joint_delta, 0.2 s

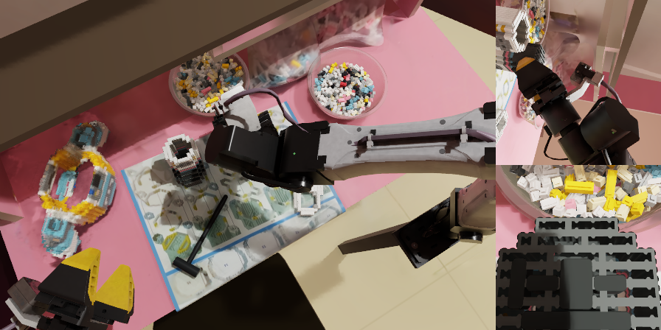R joints 50 107 72 -23 33 40, 354 -22 94, 70 0 -72, 1 -100 0, 62. L joints 26 35 27 -22 70 -69, 220 246 231, 69 -71 -17, 21 -4 98, 93. Camera 123 84 728, 25 -14 -96, -50 -87 0

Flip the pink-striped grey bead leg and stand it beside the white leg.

R500500500500500500483 L425455456557430398501
